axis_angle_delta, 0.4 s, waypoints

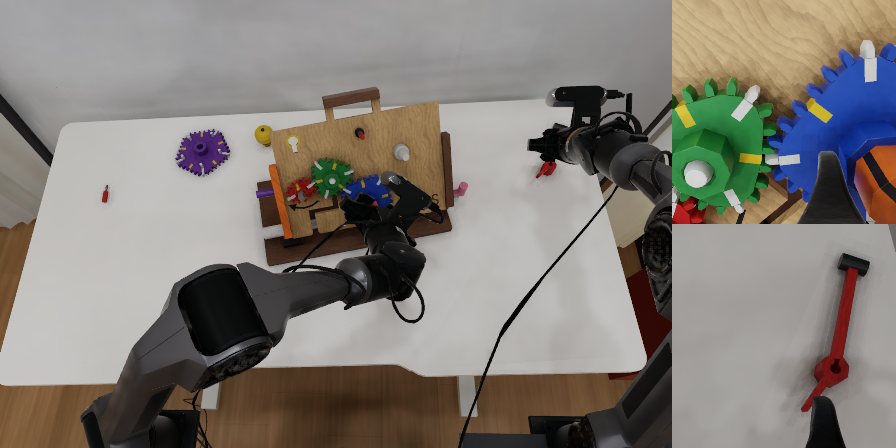R 495 -371 150, 54 -17 -82, -13 -98 11, 42. L 377 -22 143, 75 15 -64, -31 -78 -55, 48. Camera 14 -10 873, 41 6 -91, 2 -100 -6

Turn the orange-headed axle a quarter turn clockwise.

right position: 1.8 -1.8 -6.8; rotation: 0.46 0.41 -0.79 19.7; gripper: 4.2
left position: 0.0 0.1 0.0; rotation: 0.98 0.05 -0.21 0.4; gripper: 4.9
